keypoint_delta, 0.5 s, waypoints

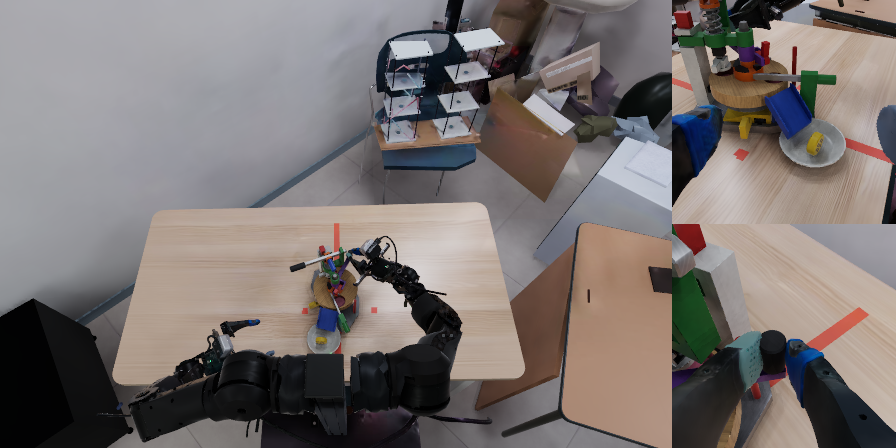R 20 1087 553, -74 33 59, 63 1 78, 14. L -208 1037 289, 88 4 48, 48 0 -88, 83. Camera 1224, -2 86 52, 100 2 0

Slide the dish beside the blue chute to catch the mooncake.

R487500506508500510490500489 L500500500502500496498500504
